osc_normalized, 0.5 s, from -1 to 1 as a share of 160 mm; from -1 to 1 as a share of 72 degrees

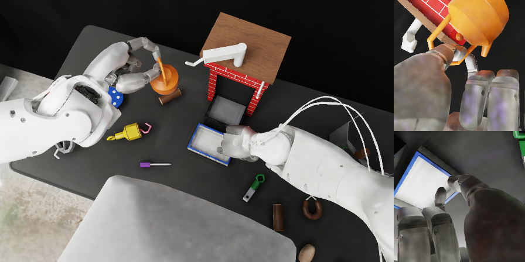R 426 -58 53, 18 -3 -98, -20 -98 -1, 12, tips -42 -88 192, -40 -103 191, -22 -78 96, -3 -81 91, 17 -87 82. L 497 159 352, 48 -72 -50, 83 56 -1, 4, tips -35 96 187, -36 106 188, -17 82 97, 2 84 90, 22 86 82. Camera 197 -12 875, 30 9 -95, 28 -96 0

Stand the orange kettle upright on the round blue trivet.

[0.000, 0.000, 0.000, 0.000, 0.000, 0.000, 0.71, 0.000, 0.000, 0.000, 0.000, 0.000, 0.000, 0.000, 0.000, 0.000, 0.000, 0.000, 0.000, 0.000, 0.000, 0.000, 0.035, 0.638, -0.606, -0.007, 0.005, 0.225, 1.00, 0.000, 0.000, 0.000, 0.000, 0.000, 0.000, 0.000, 0.000, 0.000, 0.000, 0.000, 0.000, 0.000, 0.000, 0.000]
